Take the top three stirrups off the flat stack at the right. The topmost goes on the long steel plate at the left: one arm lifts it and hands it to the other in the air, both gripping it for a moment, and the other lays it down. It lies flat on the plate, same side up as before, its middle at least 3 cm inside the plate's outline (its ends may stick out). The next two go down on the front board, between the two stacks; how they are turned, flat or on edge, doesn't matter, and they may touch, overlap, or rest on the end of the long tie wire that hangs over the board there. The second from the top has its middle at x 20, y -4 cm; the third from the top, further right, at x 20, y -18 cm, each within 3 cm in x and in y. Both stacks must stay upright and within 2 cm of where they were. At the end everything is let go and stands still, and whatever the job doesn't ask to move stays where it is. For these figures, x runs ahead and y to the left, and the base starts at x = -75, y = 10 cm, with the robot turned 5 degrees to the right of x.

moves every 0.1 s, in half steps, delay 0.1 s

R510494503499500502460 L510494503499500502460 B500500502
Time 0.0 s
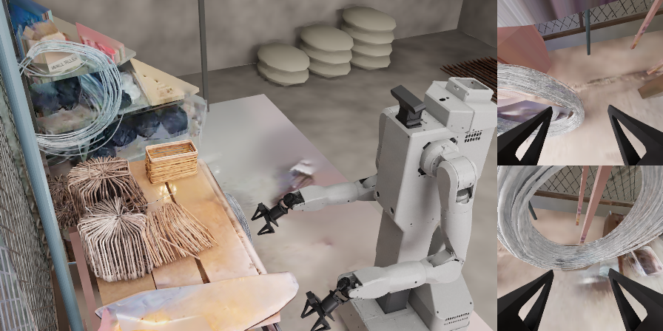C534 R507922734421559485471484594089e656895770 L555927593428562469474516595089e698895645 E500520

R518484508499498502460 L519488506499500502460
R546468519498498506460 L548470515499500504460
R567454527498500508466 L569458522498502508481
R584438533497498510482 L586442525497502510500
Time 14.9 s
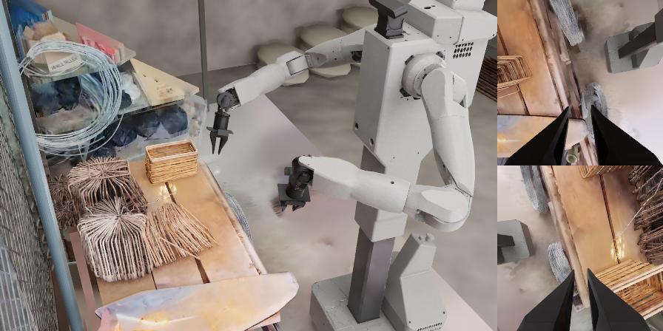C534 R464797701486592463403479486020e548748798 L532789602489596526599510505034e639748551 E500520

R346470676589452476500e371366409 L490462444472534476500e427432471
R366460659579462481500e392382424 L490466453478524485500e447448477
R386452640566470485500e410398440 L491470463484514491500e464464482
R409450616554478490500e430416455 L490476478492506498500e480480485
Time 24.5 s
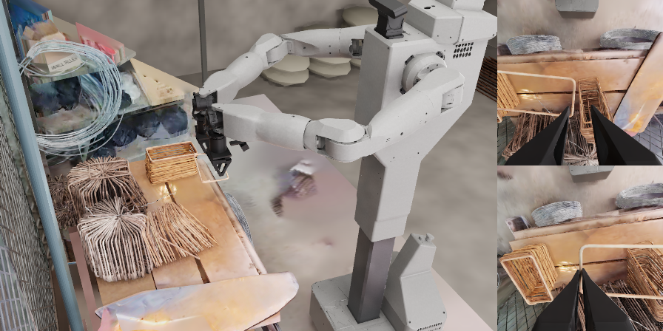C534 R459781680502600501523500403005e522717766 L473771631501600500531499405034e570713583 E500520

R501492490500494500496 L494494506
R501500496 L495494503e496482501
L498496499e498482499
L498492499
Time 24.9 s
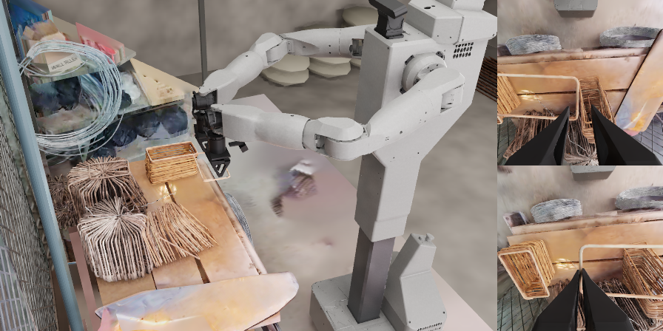C534 R459779679501600500526500404005e522716765 L473772630501600499529499404034e569712583 E500520

L497490503
L499494504
L499496502
hold
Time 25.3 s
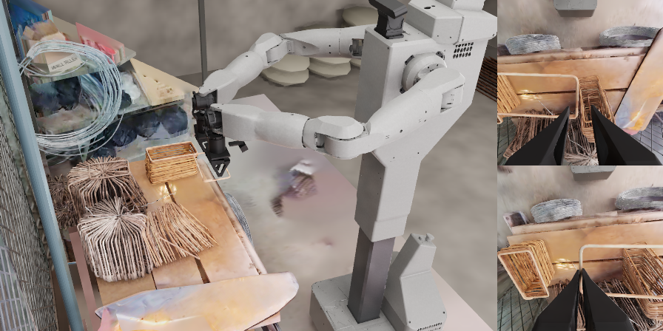C534 R459780678501600501527500404005e522716765 L472771630501600499529499404034e569711583 E500520

hold
hold
hold
hold
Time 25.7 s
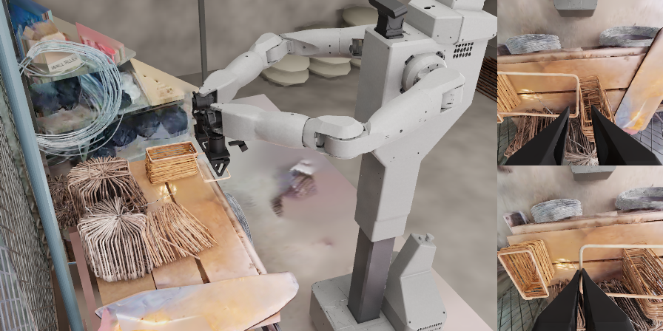C534 R459780678501600501527500404005e522716765 L472770631501600500529499404034e569711583 E500520

hold
L497510501
L496522505
L496536505500502500492
L500548506501502498492
L502546501499502497490
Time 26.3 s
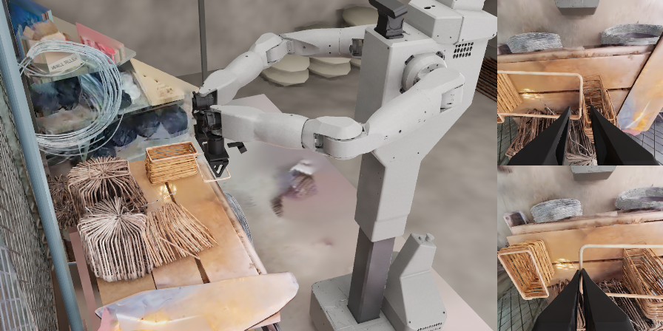C534 R459780678501600501527500404005e522716765 L471774632500600501529501404029e569713584 E500520

L503536499
L501518498
L501508498
L499502497500500500478
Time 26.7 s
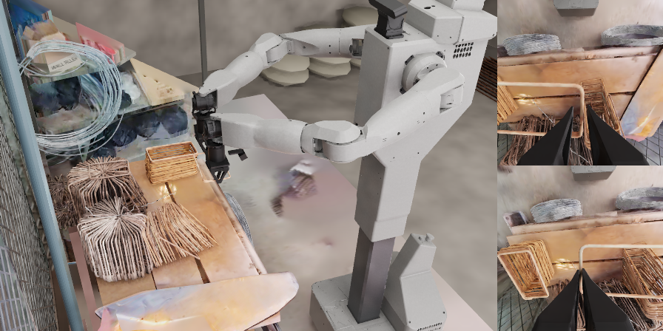C534 R459780678501600501527500404005e522716765 L472780632501600500528500404022e569716585 E500520

L499500497500500500478
L499500497500500500492
L500500500499500502495
L500500500499500502495
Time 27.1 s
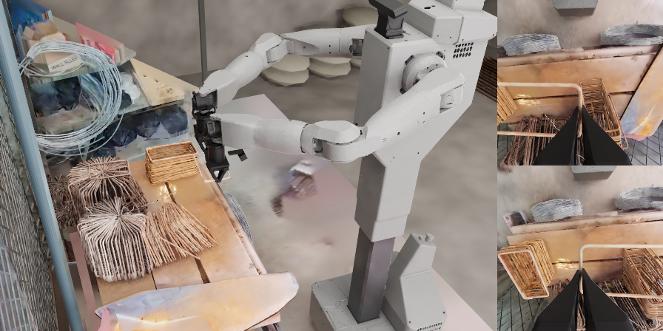C534 R458780678501600501527500404005e522716765 L472781632501600500527500404005e569716586 E500520

L499498497500498500495
hold
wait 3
R502498501500500500517
R502498501500500500517
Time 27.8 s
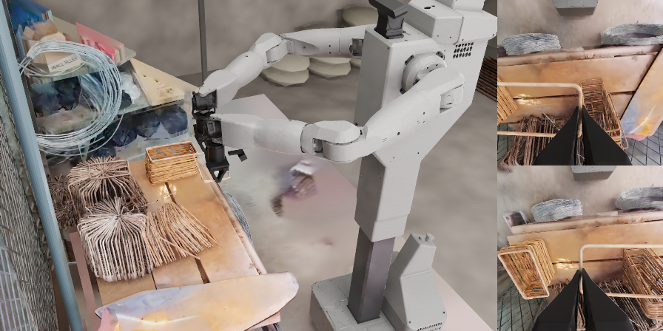C534 R458780678501600501527500404006e522716765 L472781632501600500528500404005e569716586 E500520

R499498502500500500514
hold
hold
hold
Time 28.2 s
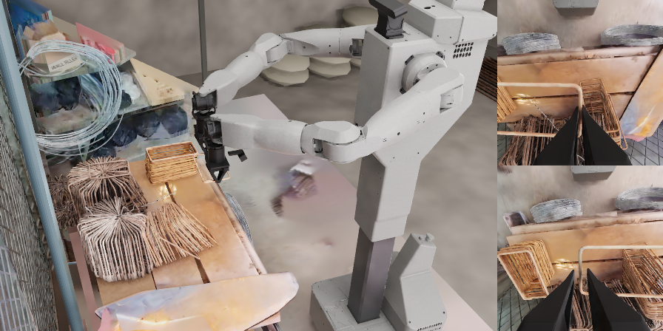C534 R459780678501600500527500404020e522716765 L472781632501600500528500404005e569716585 E500520

hold
R500486500
R500472500
R494460511500508500500 L503498490500496500496
R488452525499516502500 L507498479500490500496
R477466552501534503500 L517498453500478500496
R471484571501546503500e507478544 L526498424500466500496
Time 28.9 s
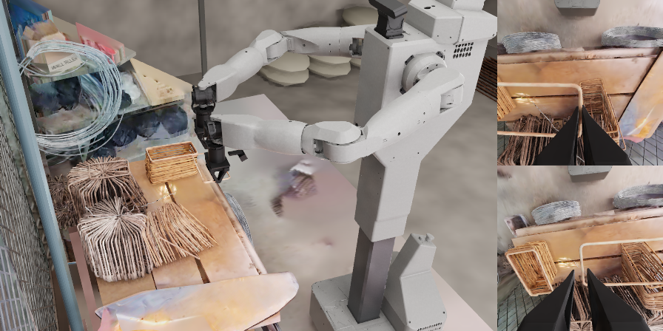C534 R458772681501600499516499401020e522713768 L473781630501600501534500406005e571716582 E500520

R473502571500550500500e510486543 L533498395498456499496
R477510566500550500500 L537498384498450499496
R481512555500550500500 L539498384500450500496
R484520550501550498500 L539498389500450500496
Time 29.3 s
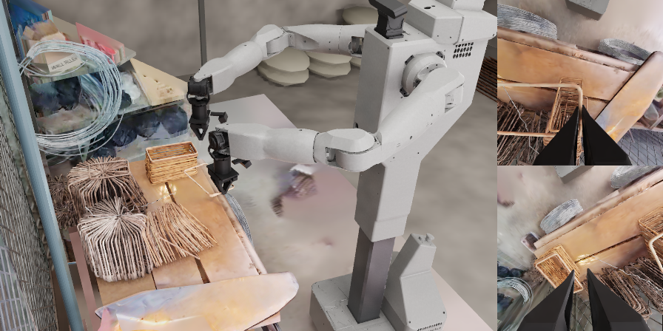C534 R452772694499600500480500402020e523711775 L479781609501600500563499422005e580716572 E500520

R489526547501550498500 L539500391500450500496
R489526547501550498500 L539500391500450500496
R488526551501550498500 L541498389500450500496
R486524550500550500500 L542498387498450499496
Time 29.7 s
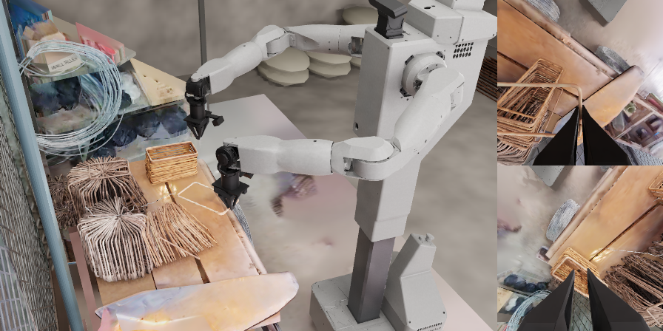C534 R450777701500600500451500413020e525713779 L485781591501600500584500446005e589716562 E500520

R486524550500550500500 L539500389498450499496
R487524548501550498500 L539500391500450500496
R487524548501550498500 L536516400500450500496
R487522546500550500500 L533532403499450502496
